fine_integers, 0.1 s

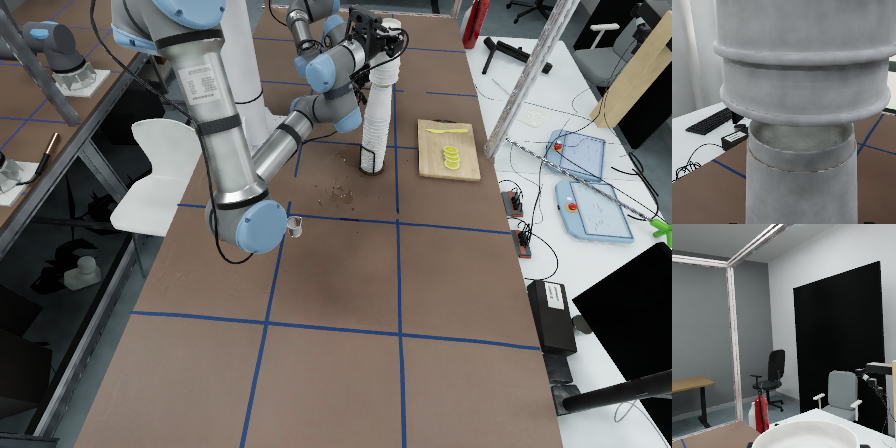R 500 -119 533, 58 81 -2, 81 -58 -9, 69. L 482 -118 305, 52 -77 -37, -83 -56 0, 82. Camera 409 -1123 1010, -3 57 -82, 100 7 2
49956,-11876,53253,-16795,-7758,-15782,6918,48209,-11814,30493,19793,-10493,13443,8210

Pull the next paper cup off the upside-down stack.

49881,-11781,50656,-16820,-7776,-15769,6936,47821,-11570,30310,19809,-10519,13402,8121
